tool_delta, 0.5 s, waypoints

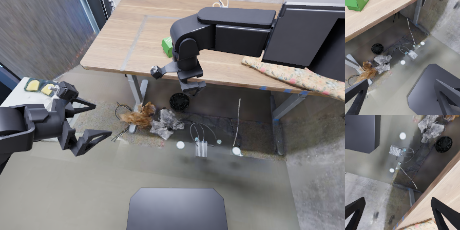R 55 393 346, 17 99 3, -21 1 98, 99. L -195 357 190, 61 65 46, 60 0 -80, 99. Base. Camera 510, 0 87 50, 100 0 0

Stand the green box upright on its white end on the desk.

R500500500500500500499 L500500500500500500500 B522489509
